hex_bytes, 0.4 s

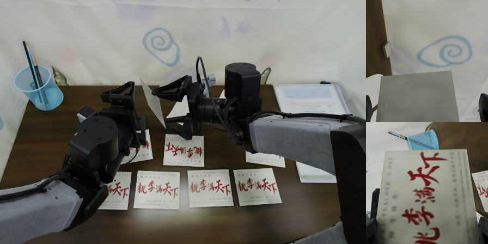R -19 442 288, -94 26 21, 19 94 -28, 89. L -85 447 298, 21 24 95, -13 -95 27, 98. Camera 580, 5 87 49, 100 -6 0

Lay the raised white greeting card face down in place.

8037FE7FC8038047F22028028037FF800800800000
